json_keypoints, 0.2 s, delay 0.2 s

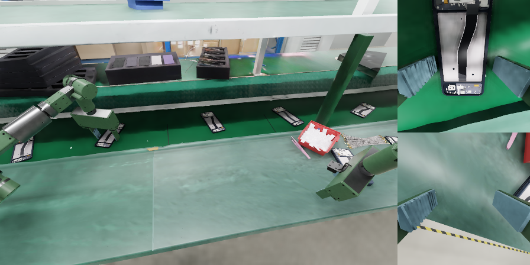R 480 -410 53, 32 -2 -95, 60 -77 22, 86. L 748 406 0, 18 -3 -98, -15 -99 0, 86. Base. Camera 138 3 565, 75 0 -66, 1 -100 1
{"right": {"points": [440.7, -407.6, 166.5, 447.5, -369.1, 41.3, 511.5, -450.3, 64.7]}, "left": {"points": [726.8, 409.4, 118.3, 740.0, 353.9, 0.2, 756.0, 458.6, 0.2]}, "base": [0.0, 0.0, 0.000]}

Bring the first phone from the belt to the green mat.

{"right": {"points": [440.8, -407.7, 166.5, 447.6, -369.3, 41.3, 511.6, -450.5, 64.7]}, "left": {"points": [726.9, 409.7, 115.0, 740.1, 354.2, -3.1, 756.1, 458.8, -3.0]}, "base": [-0.1, 0.0, 0.001]}
